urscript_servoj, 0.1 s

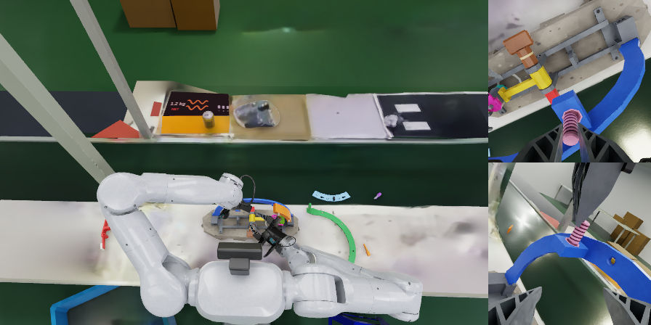R joints -91 -16 32 -136 8 -3 -25, 298 -31 227, 70 70 -14, 66 -57 49, 44. L joints -41 -61 35 -123 8 -27 -50, 339 33 268, 23 -9 -97, 45 89 2, 11. Camera -124 -32 1317, 53 4 -85, 3 -100 -2
servoj([-1.5887, -0.2843, 0.5631, -2.3712, 0.1383, -0.0472, -0.4395]) # right
rq_move(118) # right
servoj([-0.7231, -1.0610, 0.6056, -2.1554, 0.1457, -0.4648, -0.8794]) # left
rq_move(222) # left

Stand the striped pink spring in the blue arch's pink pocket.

rq_move(116) # right
servoj([-0.7193, -1.0565, 0.6098, -2.1581, 0.1587, -0.4626, -0.8739]) # left
rq_move(255) # left
